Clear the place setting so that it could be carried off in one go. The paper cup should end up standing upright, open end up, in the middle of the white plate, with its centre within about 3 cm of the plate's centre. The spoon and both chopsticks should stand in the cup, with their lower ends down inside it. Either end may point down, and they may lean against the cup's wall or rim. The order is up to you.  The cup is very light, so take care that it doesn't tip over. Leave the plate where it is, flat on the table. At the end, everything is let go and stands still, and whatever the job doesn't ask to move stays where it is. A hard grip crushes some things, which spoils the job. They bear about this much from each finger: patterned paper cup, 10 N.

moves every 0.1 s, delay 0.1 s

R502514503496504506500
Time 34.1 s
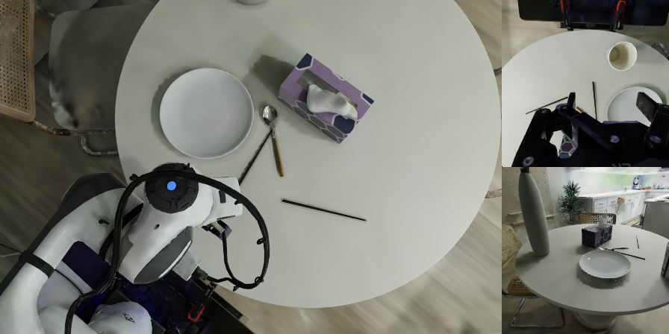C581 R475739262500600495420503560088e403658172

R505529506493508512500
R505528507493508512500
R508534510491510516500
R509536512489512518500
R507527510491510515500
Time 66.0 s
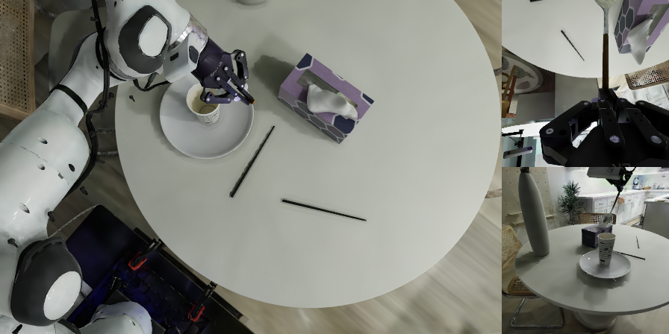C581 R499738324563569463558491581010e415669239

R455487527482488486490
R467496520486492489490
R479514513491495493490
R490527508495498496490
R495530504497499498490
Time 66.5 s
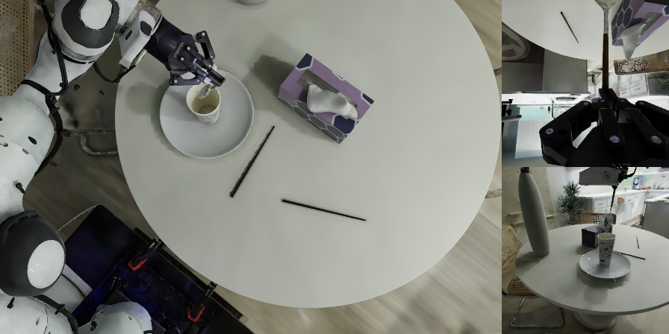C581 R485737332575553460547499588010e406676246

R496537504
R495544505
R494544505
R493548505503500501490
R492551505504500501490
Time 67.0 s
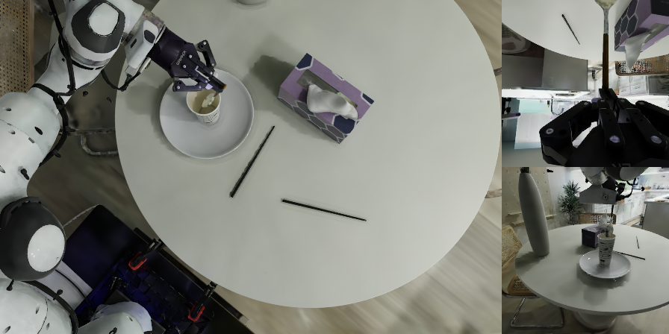C581 R486750332577549458547502588010e405680250

R491547505504500502490
R491549504504500502490
R491548504503500502490
R492546504503500502490
R493534504503500502490
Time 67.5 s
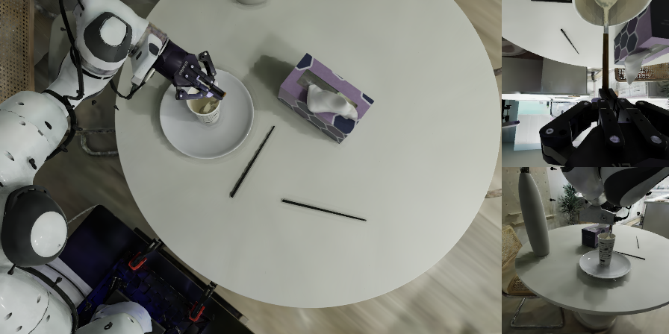C581 R485766333577549459546501589010e404685254

R493530504504500502490
R493526503504501502490
R492525503504501503490
R492523503504501503490
R493521503504500503490
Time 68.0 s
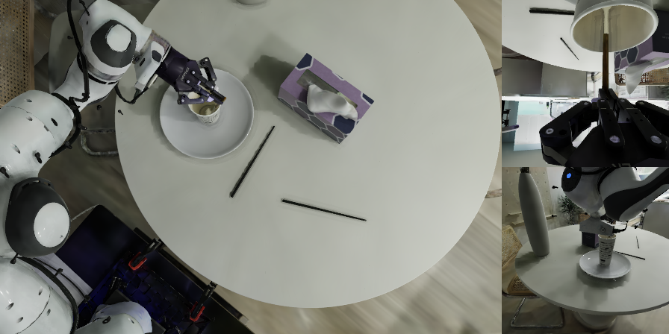C581 R484774333577549459546502589010e403689257

R493519503504500502490
R493518503504501502490
R493518502504501502490
R493518503504501502490
R493516503504500502490
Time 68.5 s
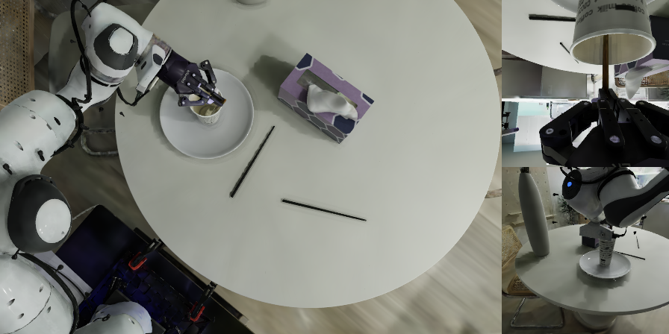C581 R484778333577549459546501589010e403690258

R493513503503500502490
R493510503503501503490
R494508502503501503490
R494507503504501503490
R494506503504501502490
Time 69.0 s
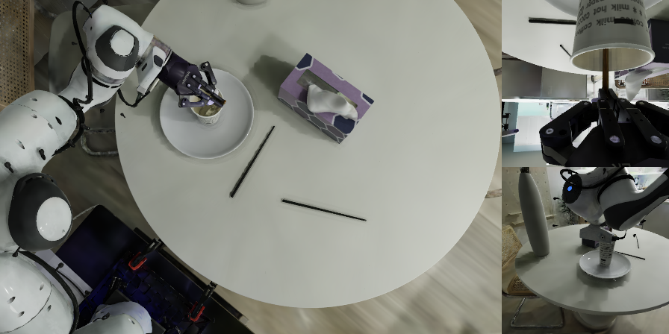C581 R484780333577549459546501589010e403691258

R494505503503500502490
R496503501
R497502500
hold
hold
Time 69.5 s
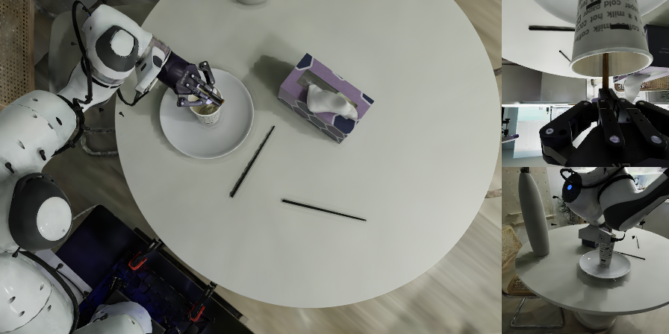C581 R483781335576551460547499589010e403691258

hold
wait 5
R499498499
R499498500
hold
hold
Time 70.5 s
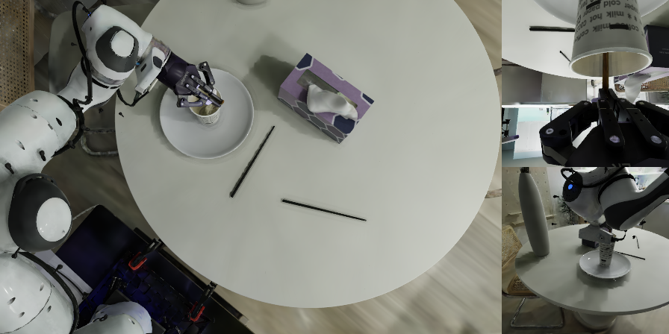C581 R482781334576552460547499588010e403691258

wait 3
R503500499
R505500498
R504500499
R504499499
R504498500
R504498501
R504498501
R504498501
R504499501
R503499501
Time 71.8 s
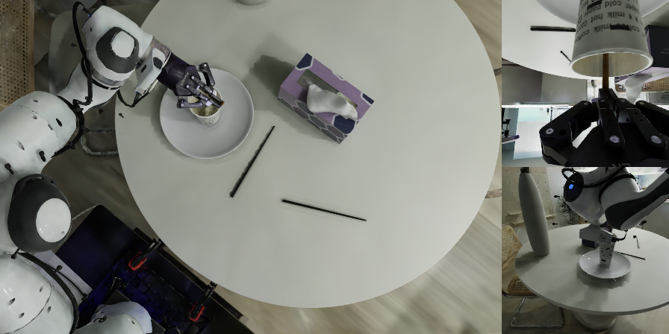C581 R483781334576552460547500588010e403690258

R502499501
hold
hold
R501500501500500499530
R501500501500500500530
R501500500500500500529
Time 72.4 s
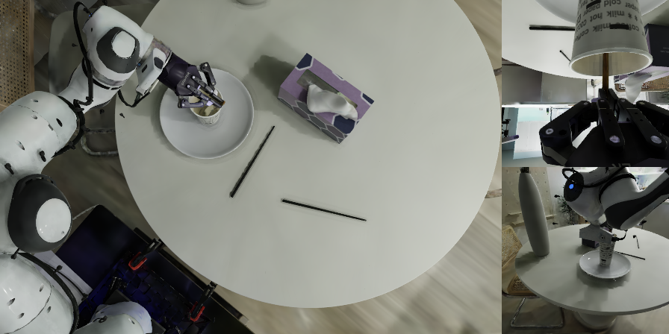C581 R483781334576552460547499589020e403690258

R500500500500500500520
R500500500500500500510
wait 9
R490483504500500501500
R481465508501500503500
R494466500502499505500
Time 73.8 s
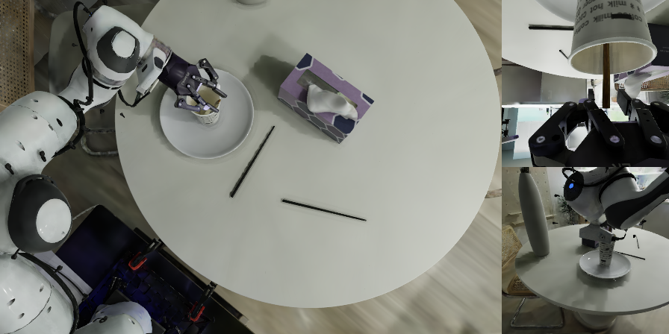C581 R483779335576552462546498589040e404688257

R511472487501499508500
R528483474500499509500
R530494473499499509500
R534500472500498509500
R534502473500497510500
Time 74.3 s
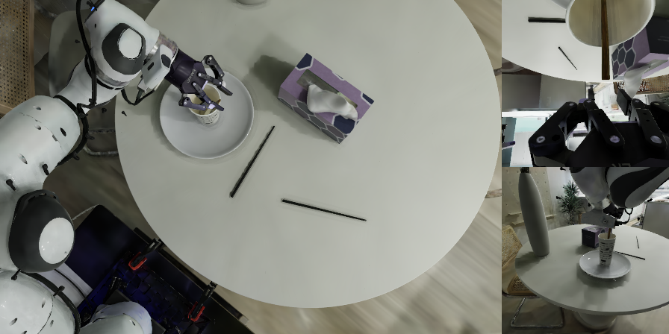C581 R488772331572559464546498589040e408681251

R536502472501497510500
R529501476500497509500
R530500475501497509500
R532499474501497510500
R536499472501496510500
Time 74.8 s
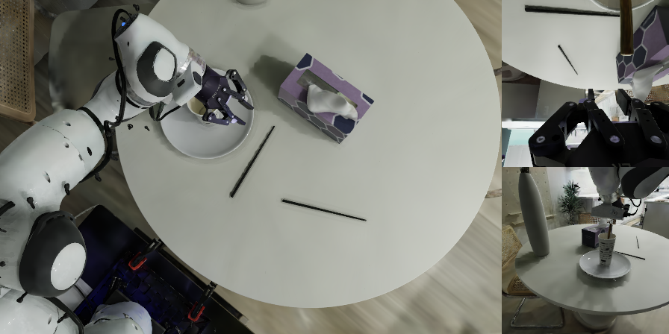C581 R501772323566567467545500589040e415674246

R531499476501497509500
R532499475501497509500
R533499475501497509500
R536499474502497510500
R531500478501497509500
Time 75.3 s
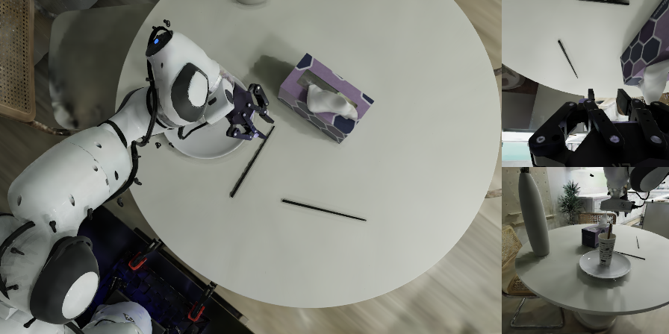C581 R515772314559575471542501591040e423669239

R532500476502497510500
R532501476502498511500
R535501474502498512500
R529501478502498510500
R531501478502498510500
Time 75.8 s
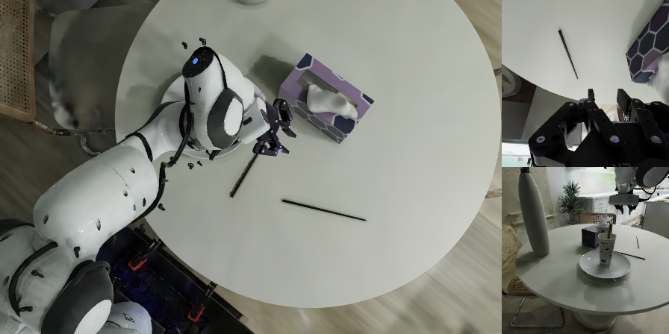C581 R526772306553581475540502592040e429667235

R531502478502498510500
R535502476502498511500
R530502480502498509500
R532502480502498510500
R533501480502498510500
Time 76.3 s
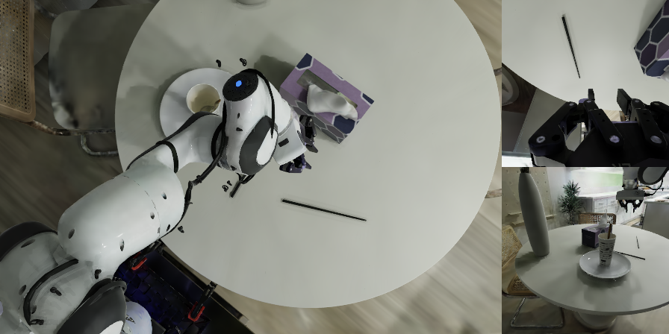C581 R539772297545587479538503592040e435666232

R537501479503497511500
R533500484502498509500
R535500484502498509500
R537502485502497509500
R541503483502497510500
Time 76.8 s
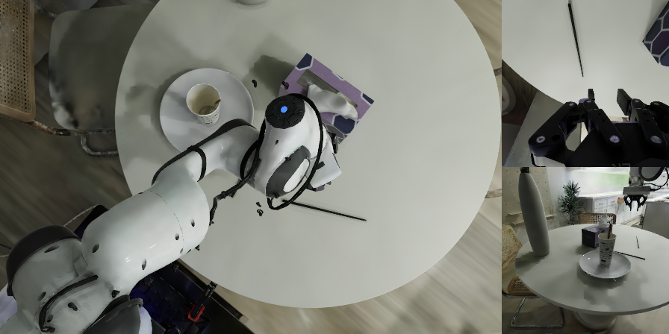C581 R551772287535592484536503593040e441666229

R536505486501498508500
R538506484500498509500
R538508484500498510500
R541508482500497511500
R536508486500498510500
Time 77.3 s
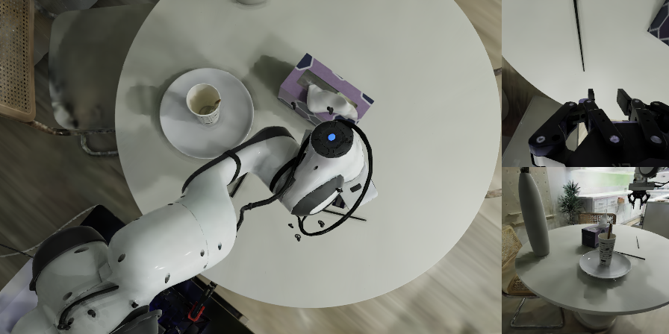C581 R564771279527596489534501594040e449669228

R537510485500498511500
R537513485500497512500
R540514484501497513500
R534514488500497511500
R533524489501497513500
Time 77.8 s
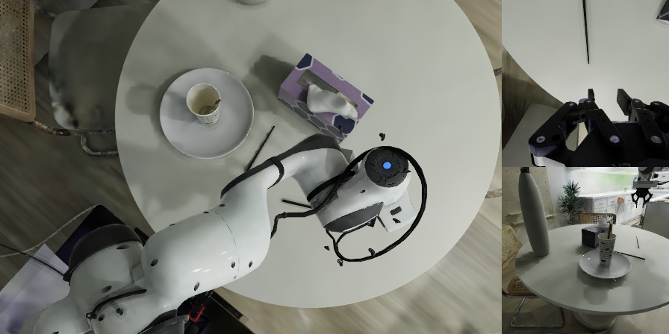C581 R576772269517598493532501595040e459675228

R530533491502496515500
R531541491503495517500
R526536494502496514500
R520543498503496513500
R512548503503496513500
